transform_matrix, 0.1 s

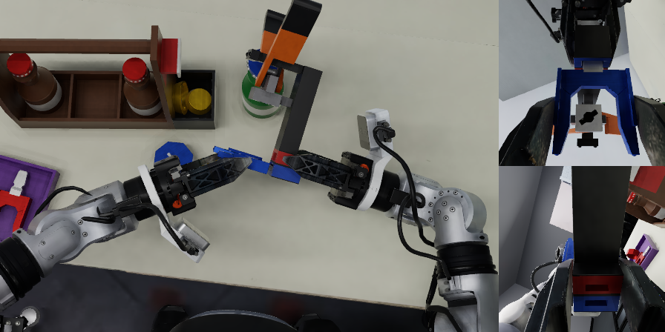R 298 -22 173, 15 96 25, 36 18 -92, 30. L 287 38 181, 46 -89 1, 34 16 -93, 55. Camera 80 3 967, 25 3 -97, 11 -99 0
right matrix: 0.923 0.355 0.148 0.298 -0.224 0.182 0.958 -0.022 0.313 -0.917 0.247 0.173; gripper: 0.030
left matrix: -0.818 0.341 0.464 0.287 -0.434 0.164 -0.886 0.038 -0.378 -0.926 0.014 0.181; gripper: 0.055

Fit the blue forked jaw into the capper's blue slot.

right matrix: 0.923 0.355 0.147 0.298 -0.223 0.183 0.957 -0.022 0.313 -0.917 0.248 0.173; gripper: 0.000
left matrix: -0.836 0.338 0.433 0.283 -0.409 0.143 -0.901 0.030 -0.366 -0.930 0.018 0.177; gripper: 0.014
